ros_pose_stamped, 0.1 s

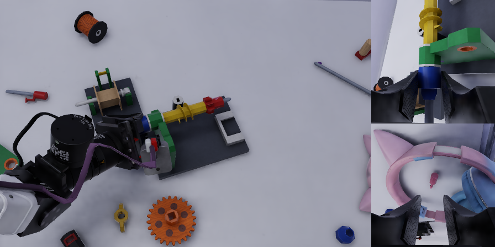R 277 -471 62, -1 1 -100, -17 -99 -1, 32. L 326 58 87, 60 -71 -36, -69 -24 -68, 30. Camera 3 12 706, 47 -5 -88, -1 -100 5
right_pose: {position: {x: 0.2770, y: -0.4707, z: 0.0624}, orientation: {x: -0.996, y: 0.086, z: 0.004, w: 0.006}}
right_gripper: {position: 0.0318}
left_pose: {position: {x: 0.3260, y: 0.0576, z: 0.0868}, orientation: {x: 0.548, y: -0.614, z: 0.567, w: 0.014}}
left_gripper: {position: 0.0300}

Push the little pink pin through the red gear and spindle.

right_pose: {position: {x: 0.2767, y: -0.4709, z: 0.0476}, orientation: {x: -0.996, y: 0.083, z: 0.003, w: 0.009}}
right_gripper: {position: 0.0319}
left_gripper: {position: 0.0000}
